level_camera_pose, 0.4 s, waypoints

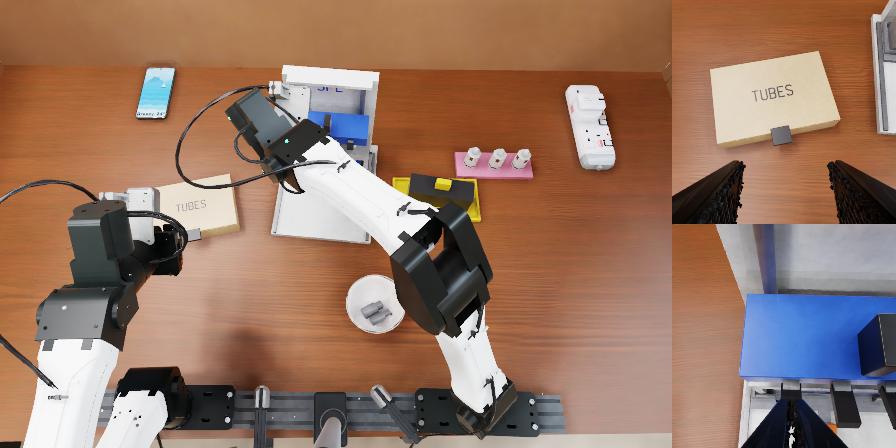R -67 705 487, 7 71 70, 100 0 -9, 0. L -275 684 297, 0 70 71, 100 -1 1, 41. Camera 886, 0 91 41, 100 0 0
R483676372507571570600500491000 L431671324500570571600499501041

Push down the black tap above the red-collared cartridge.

R483684372511574566599494491000 L431671324501570572600498501040
